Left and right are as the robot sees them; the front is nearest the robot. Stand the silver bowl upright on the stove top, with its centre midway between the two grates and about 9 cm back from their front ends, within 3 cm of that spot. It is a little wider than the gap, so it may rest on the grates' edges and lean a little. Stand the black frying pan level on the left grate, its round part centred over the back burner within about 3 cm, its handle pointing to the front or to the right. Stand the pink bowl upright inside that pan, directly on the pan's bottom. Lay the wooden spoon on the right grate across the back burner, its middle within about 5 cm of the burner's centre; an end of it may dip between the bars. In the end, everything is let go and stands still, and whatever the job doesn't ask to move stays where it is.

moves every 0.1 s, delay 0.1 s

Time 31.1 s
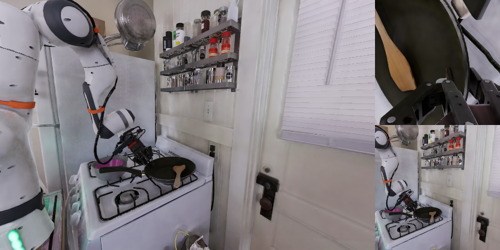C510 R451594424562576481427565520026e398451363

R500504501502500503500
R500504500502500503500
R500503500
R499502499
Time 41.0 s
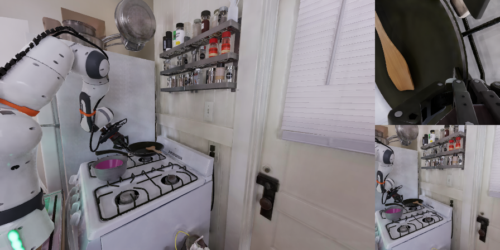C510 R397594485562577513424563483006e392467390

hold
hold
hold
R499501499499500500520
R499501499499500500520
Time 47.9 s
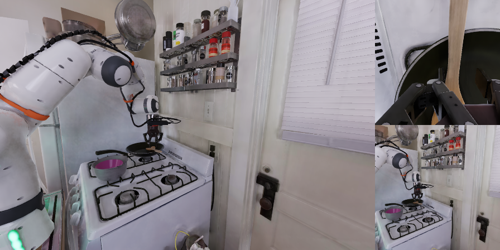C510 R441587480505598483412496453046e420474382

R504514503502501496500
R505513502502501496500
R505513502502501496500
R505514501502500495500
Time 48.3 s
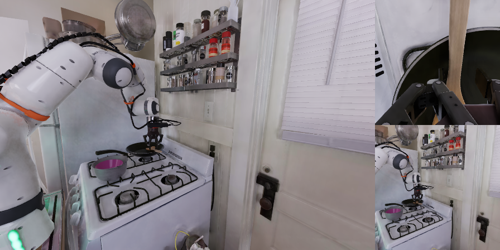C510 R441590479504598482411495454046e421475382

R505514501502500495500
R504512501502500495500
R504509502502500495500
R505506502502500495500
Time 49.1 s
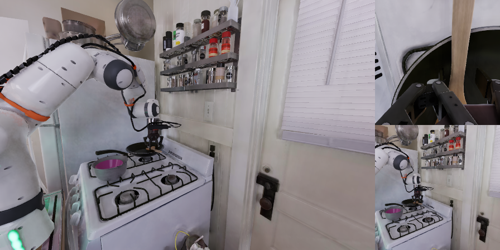C510 R441593480505598483411496454046e421476383

R502502499501500497500
hold
R501498498
R501497498
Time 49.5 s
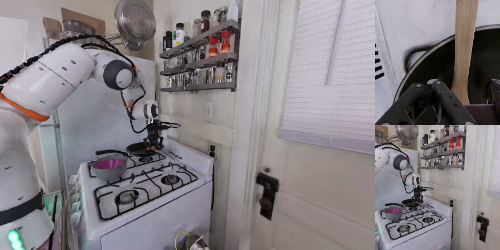C510 R442594480507599484411499454046e421476383

R501496498
R501497498
R500498498
hold
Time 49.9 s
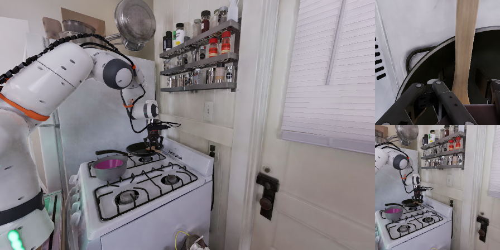C510 R442594480508598485411500454046e420476383

hold
hold
hold
hold
R500500501500500500460
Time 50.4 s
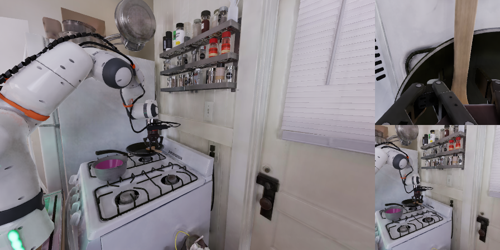C510 R442593479508598484411500454046e420476383

R500500501500500500460
R500500501500500500460
R500500501500500500466
R500500501500500500475
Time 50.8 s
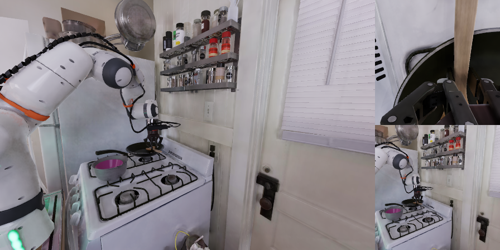C510 R442593479508598484411500454023e420476383

R500500501500500500478
R500500501500500500478
R500500501500500500478
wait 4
R502490497501503501490
R505480493502505501490
R510469485504508502490
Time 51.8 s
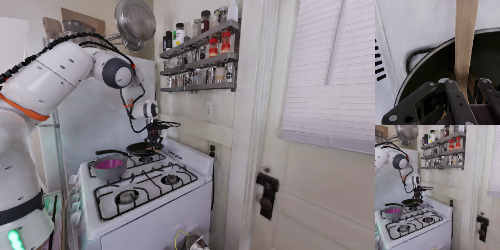C510 R443592480509598485411501455022e420474381

R512462477505509503490
R514466466506510503490
R515472458506510503490
R515484452505510503490
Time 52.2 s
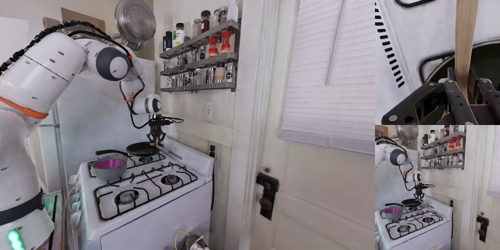C510 R449584476507599489407502463022e419469376

R515492449505510503490
R515498449505510504490
R514500450506509504490
R515501452506509504490
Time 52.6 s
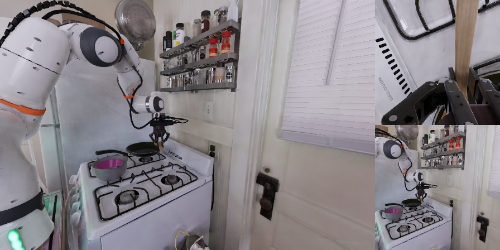C510 R456581463505600494403503475022e418462366

R515500453506508503490
R515499453506508503490
R515499454506508503490
R515500454506508503490
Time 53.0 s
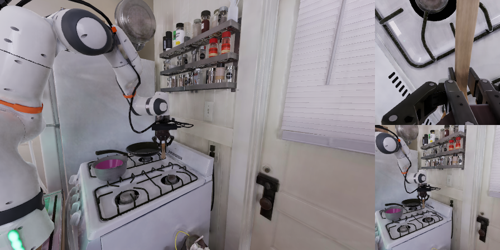C510 R465583448502600500401502487021e416457358

R515502455506508502490
R515508457505507502490
R514512460504506502490
R508510472503503502490
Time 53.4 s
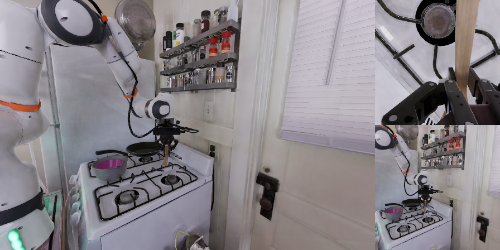C510 R471585436501600505400501497021e414454352

R506513478
R504513483
R503514485
R503514487
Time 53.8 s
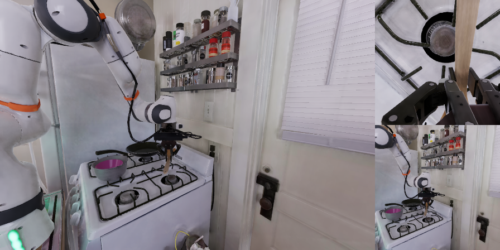C510 R474589429501600506400501499021e415454350

R502511492
R502512494
R502512496
R502512496
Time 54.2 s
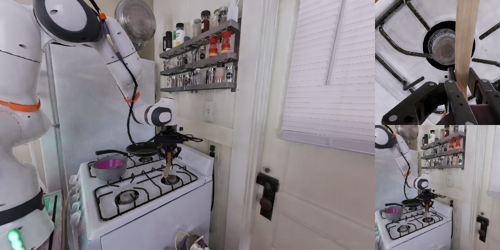C510 R475591427501600506400501499021e416454350

R503513495
R503513495
R503513495
R503511496
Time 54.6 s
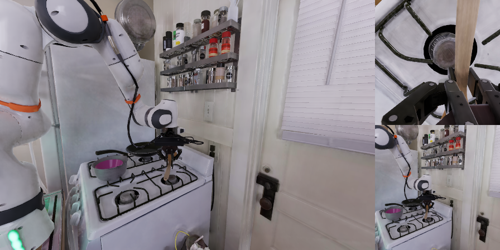C510 R476593425500600506400500500021e417455350

R502509498
R501507499
R501505500
R501505500
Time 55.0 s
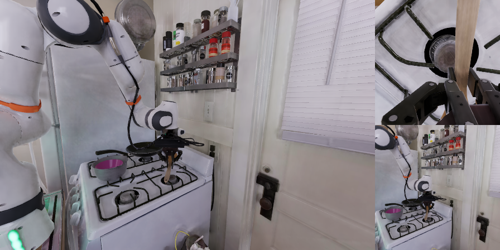C510 R476594425500600506400500500021e418456350

R501505500
R500504500
R500503501
hold
